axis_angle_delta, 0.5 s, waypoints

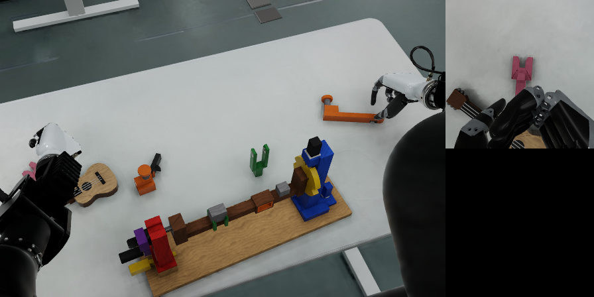R 563 -332 39, 18 65 -74, 97 -23 4, 31, tips -46 121 179, -51 175 197, -52 124 145, -72 130 134, -91 136 124. L 585 370 45, 14 31 -94, 85 -52 -5, 40, tips 51 107 186, 54 183 196, 55 125 144, 76 130 135, 96 133 126. Camera -14 172 858, 56 -15 -82, -26 -97 0

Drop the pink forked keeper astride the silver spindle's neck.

right gripper: 2.8; thumb: 0.0 0.0 0.0; index: 0.0 0.0 0.0
left position: 0.4 0.9 -3.3; rotation: 0.05 -0.04 1.00 0.6; gripper: 3.2; thumb: 0.0 0.1 0.0; index: 0.0 -0.3 0.0
